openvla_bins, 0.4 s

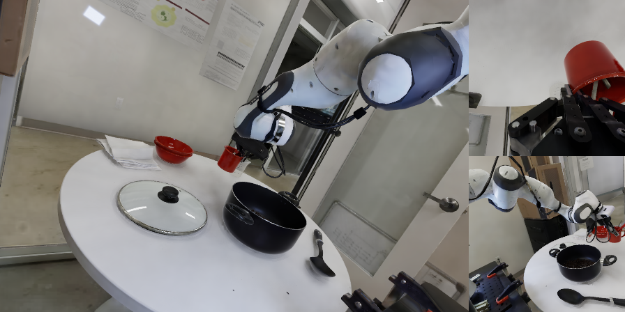R 31 11 981, -35 61 71, -80 -59 12, 6. Camera 369, 40 -88 -24

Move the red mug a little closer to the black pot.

129 129 128 128 128 128 0
